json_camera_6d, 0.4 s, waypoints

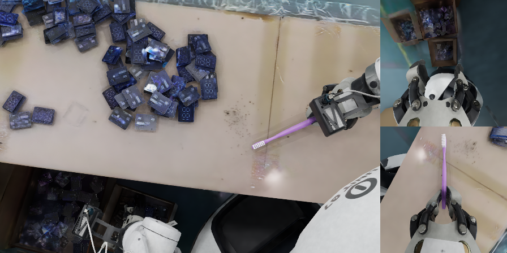R 248 -14 985, -59 41 70, -41 -89 17, 10. L -160 230 1151, -37 0 93, 40 -90 16, 66. Camera 1009, 0 -18 -98
{"right": {"position": [0.248, -0.014, 0.985], "rotation": [-0.695, 0.189, -0.694, -0.414, -0.894, 0.170], "gripper": 0.010}, "left": {"position": [-0.160, 0.230, 1.151], "rotation": [-0.839, -0.428, -0.336, 0.396, -0.904, 0.161], "gripper": 0.066}}

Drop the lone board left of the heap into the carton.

{"right": {"position": [0.247, -0.012, 1.002], "rotation": [-0.694, 0.188, -0.695, -0.412, -0.895, 0.170], "gripper": 0.000}, "left": {"position": [-0.159, 0.220, 1.094], "rotation": [-0.839, -0.427, -0.337, 0.396, -0.904, 0.161], "gripper": 0.067}}
